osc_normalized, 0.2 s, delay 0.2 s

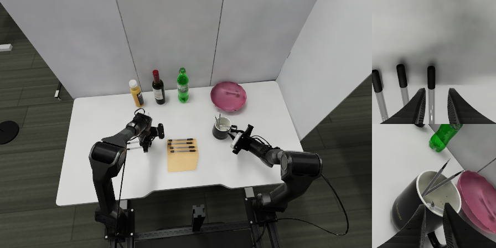R 330 -218 124, 76 52 -39, 65 -55 52, 17. L 341 194 46, -2 11 -99, -100 -6 1, 21. Camera -133 16 1063, 49 -2 -87, -8 -100 -2

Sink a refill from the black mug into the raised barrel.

[0.000, 0.000, 0.000, 0.000, 0.000, 0.000, 0.67, -0.003, -0.004, -0.003, 0.000, 0.000, 0.000, 0.57]
